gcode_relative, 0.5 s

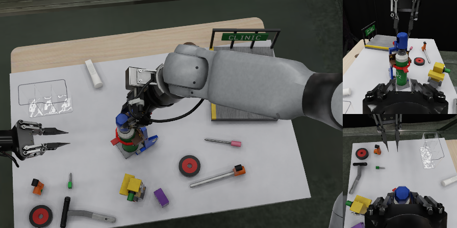R 497 90 215, 4 50 -87, 100 -7 1, 33. L 484 238 179, 8 -86 -50, -100 -9 0, 26. Camera 107 29 1270, 35 -5 -94, -14 -99 0

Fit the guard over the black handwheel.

T1 G91 G1 X0.0 Y0.1 Z-10.9 A0.0 B0.0 C0.0 S0.0
T2 G91 G1 X0.0 Y0.0 Z0.0 A0.0 B0.0 C0.0 S25.8
